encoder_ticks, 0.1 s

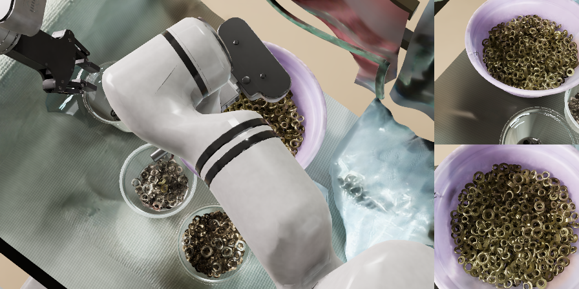R joints 76 98 -139 -71 -108 -82 266, 344 -64 173, 7 -2 -100, -31 -95 0, 25. L joints -29 -75 123 106 111 60 -169, 331 141 195, 24 -40 -88, -87 -50 0, 25. Camera 227 -156 800, 20 14 -97, 57 -82 1
2909,3166,464,1236,816,1120,5078,25,1713,1195,3445,3251,3309,2726,122,25

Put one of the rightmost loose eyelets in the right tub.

2900,3168,460,1250,813,1132,5061,32,1713,1195,3445,3251,3309,2726,122,26
